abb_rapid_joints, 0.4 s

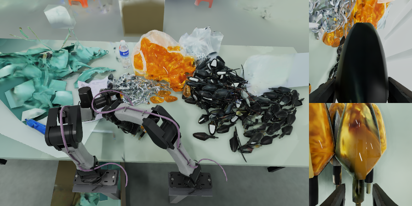R joints 58 124 96 -74 21 89, 241 47 67, 19 -36 -91, -50 -84 22, 30. L joints 10 98 39 35 61 -90, 397 151 160, 59 -78 -19, 40 8 91, 53. Camera -163 -43 901, 57 0 -82, 3 -100 2
T_ROB_R: MoveAbsJ [57.9,124.0,95.8,-74.3,20.8,89.0], vmax, fine, tool0;
T_ROB_R: g_MoveTo 29.7;
T_ROB_L: MoveAbsJ [10.1,97.7,39.3,34.6,61.1,-90.5], vmax, fine, tool0;
T_ROB_L: g_MoveTo 53.1;

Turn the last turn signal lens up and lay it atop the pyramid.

T_ROB_R: MoveAbsJ [49.8,113.4,94.8,-70.6,6.7,90.0], vmax, fine, tool0;
T_ROB_R: g_MoveTo 36.0;
T_ROB_L: MoveAbsJ [10.0,98.9,40.7,39.3,64.4,-92.2], vmax, fine, tool0;
T_ROB_L: g_MoveTo 13.1;
